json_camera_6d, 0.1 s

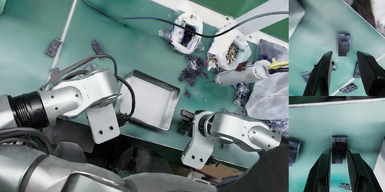R 98 72 744, -33 9 94, -88 -38 -28, 18. L -124 4 642, -33 11 94, -88 33 -35, 33. Camera 689, 32 -8 -94
{"right": {"position": [0.098, 0.072, 0.744], "rotation": [-0.335, 0.918, -0.210, -0.881, -0.385, -0.276], "gripper": 0.018}, "left": {"position": [-0.124, 0.004, 0.642], "rotation": [0.348, 0.937, 0.012, -0.878, 0.331, -0.345], "gripper": 0.033}}

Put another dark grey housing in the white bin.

{"right": {"position": [0.098, 0.072, 0.744], "rotation": [-0.335, 0.918, -0.210, -0.881, -0.385, -0.276], "gripper": 0.012}, "left": {"position": [-0.124, 0.002, 0.641], "rotation": [0.344, 0.939, 0.022, -0.881, 0.331, -0.337], "gripper": 0.032}}
